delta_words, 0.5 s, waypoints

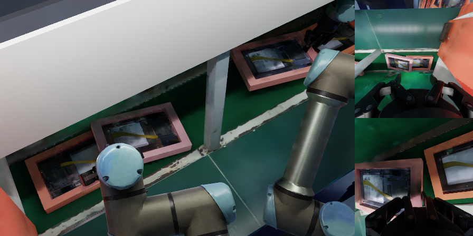R 550 1160 1139, -28 96 -8, 92 29 27, 36. L -164 836 429, -23 87 44, -87 1 -49, 88. Camera 1275, 0 83 56, 100 0 0

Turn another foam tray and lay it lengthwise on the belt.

R left 40 down 45 away 31 ccw 15 tipleft 1 close 35
